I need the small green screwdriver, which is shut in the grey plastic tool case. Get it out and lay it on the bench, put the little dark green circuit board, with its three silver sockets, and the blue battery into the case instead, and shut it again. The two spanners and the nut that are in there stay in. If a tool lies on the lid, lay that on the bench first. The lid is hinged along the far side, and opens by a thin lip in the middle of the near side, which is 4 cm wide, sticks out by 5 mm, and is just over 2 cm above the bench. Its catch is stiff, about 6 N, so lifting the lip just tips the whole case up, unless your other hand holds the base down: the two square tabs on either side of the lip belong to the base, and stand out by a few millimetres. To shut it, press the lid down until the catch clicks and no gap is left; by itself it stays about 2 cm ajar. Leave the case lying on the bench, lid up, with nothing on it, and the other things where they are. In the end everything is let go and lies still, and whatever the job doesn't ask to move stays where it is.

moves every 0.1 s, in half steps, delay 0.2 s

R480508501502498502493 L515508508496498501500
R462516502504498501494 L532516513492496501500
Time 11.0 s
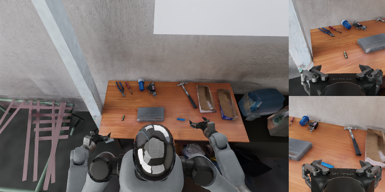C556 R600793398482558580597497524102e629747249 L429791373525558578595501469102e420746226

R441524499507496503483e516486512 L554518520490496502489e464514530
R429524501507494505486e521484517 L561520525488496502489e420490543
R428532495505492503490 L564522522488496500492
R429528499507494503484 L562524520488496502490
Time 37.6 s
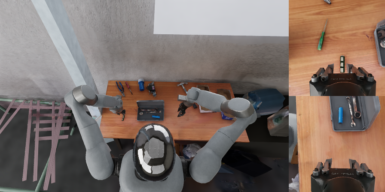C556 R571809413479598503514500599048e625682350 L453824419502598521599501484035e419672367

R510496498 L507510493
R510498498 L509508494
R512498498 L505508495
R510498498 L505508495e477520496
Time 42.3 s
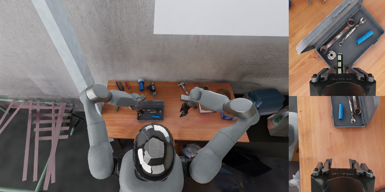C556 R575808413479598503514500599048e626680348 L496820419514598515572500430016e435678375

L515540506500506500490
L503556506
L502552500
L499534504
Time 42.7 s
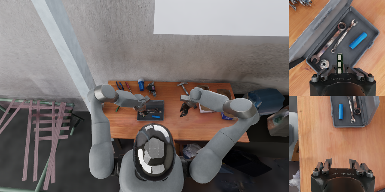C556 R575808413479598503514500599048e626680348 L503828420516598513565500424016e442683378

L499514508502500500516
L499506504502500500516
L499502504502500500513
hold
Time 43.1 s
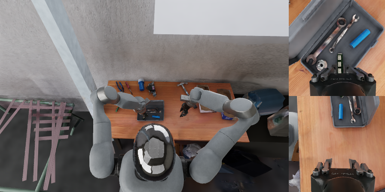C556 R575808413479598503514500599048e626680348 L504833420516598513565500424022e444688379

hold
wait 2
L498476500
L500450500
L501434504
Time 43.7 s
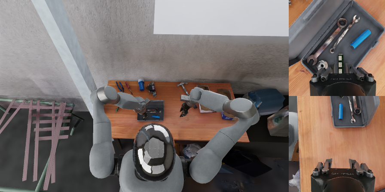C556 R575808413479598503514500599048e626680348 L503833420516598514565500424030e444687379

L504436499
L504462497
L506484497
L503498495
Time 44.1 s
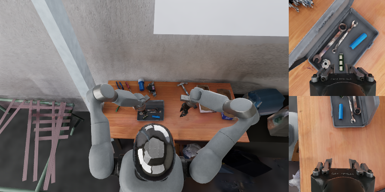C556 R575808413479598503514500599048e626680348 L503822421516598514565501424030e441680377

L504498497
L502496500
L502496500
hold
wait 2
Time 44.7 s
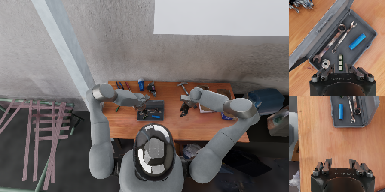C556 R575808413479598503514500599048e626680348 L503821420516598514565501424030e441678376

hold
L509484503507502505500
L515470506514504510500
L528450508522510513510
L530440509527510516510
L534432509529510518514
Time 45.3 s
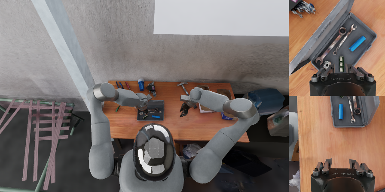C556 R575808413479598503514500599048e626680348 L505817422511597521563509423031e444675376

L536430508531512517509e529468489
L531426527529510516510e517478491
L527424544522508513506
L518438560515504508500
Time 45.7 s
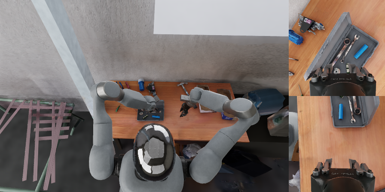C556 R575808413479598503514500599048e626680348 L510803425502591541555533424046e451666373

L509454565509502503500
L501478542e492504501
L499488520e490506504
hold
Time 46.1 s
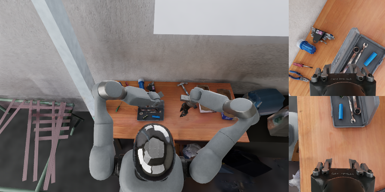C556 R575808413479598503514500599048e626680348 L514792434499588548551542425050e453663371

hold
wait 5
L498518512
L498536523
L496550523
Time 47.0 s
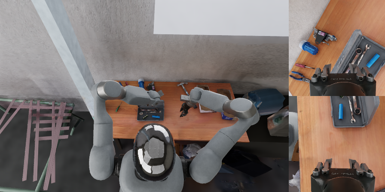C556 R575808413479598503514500599048e626680348 L513792436499587549551543425050e453665372

L497550521
L500544486
L501536453
L503540433e487528510
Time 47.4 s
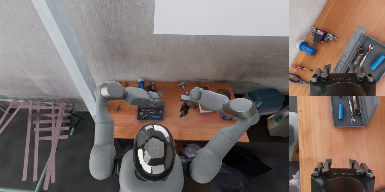C556 R575808413479598503514500599048e626680348 L513800440499587549551543426050e454671375

L504546426e484538513
L505548430504500499500
L506548436512500500500
L504558439510502500500e495572519
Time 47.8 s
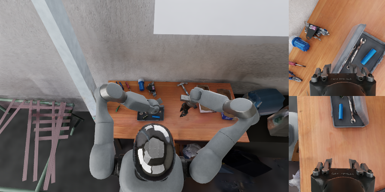C556 R575808413479598503514500599048e626680348 L513808429498586551552544427051e452677377

L501564443508502501500e483590519
L502562451
L505556455
L502542463e483564505
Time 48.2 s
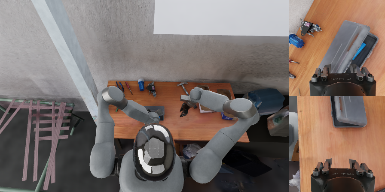C556 R575808413479598503514500599048e626680348 L513819419498582558551550431051e451690380

L500534464e472568502
L501530471
L504532477
L503526479e492530499
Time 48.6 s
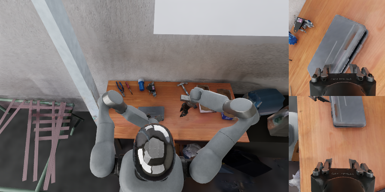C556 R575808413479598503514500599048e626680348 L513826414498581559551552431051e449702381

L503518481e492522499
L503480491
L502454489
L504430475
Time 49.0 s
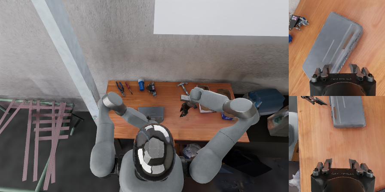C556 R575808413479598503514500599048e626680348 L513829411498582558551550430052e448706381

L503422459e471470497
L505434455e477476496
L505450457
L504474475
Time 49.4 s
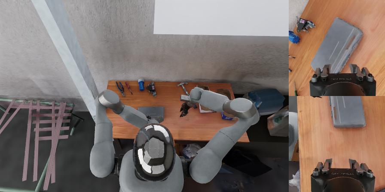C556 R575808413479598503514500599048e626680348 L513816406498582558552551431052e445700381

L505490491
hold
hold
hold
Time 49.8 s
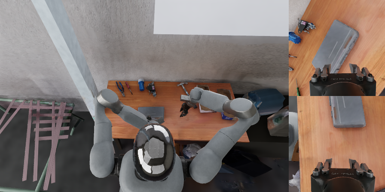C556 R575808413479598503514500599048e626680348 L514812402498582558551550430052e444697380

hold
hold
hold
hold
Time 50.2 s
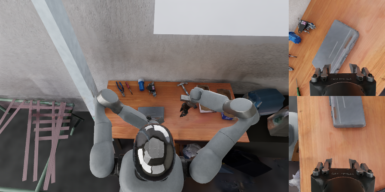C556 R575808413479598503514500599048e626680348 L514812402498582558551550430052e444697380

hold
hold
hold
hold
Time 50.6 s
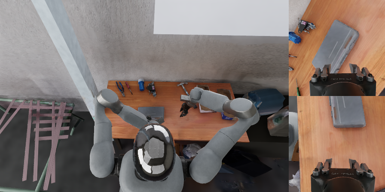C556 R575808413479598503514500599048e626680348 L514811402498582558551550430052e444697380

hold
hold
hold
hold
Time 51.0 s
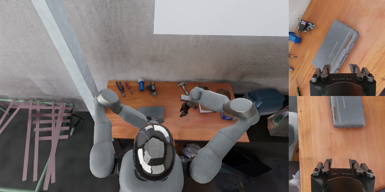C556 R575808413479598503514500599048e626680348 L514811402498582558551550430052e444697380

done
